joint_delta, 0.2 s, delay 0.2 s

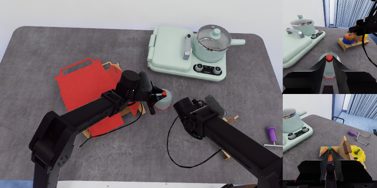R joints 26 86 53 -48 59 80, 304 -320 125, 43 -73 -53, -86 -51 1, 9. L joints -36 121 83 10 36 18, 396 -117 117, 22 -89 -40, -97 -24 0, 19. Camera 0 2 850, 48 -4 -88, -2 -100 3

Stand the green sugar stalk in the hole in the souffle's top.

R498504493518497497491 L500500500500500500481
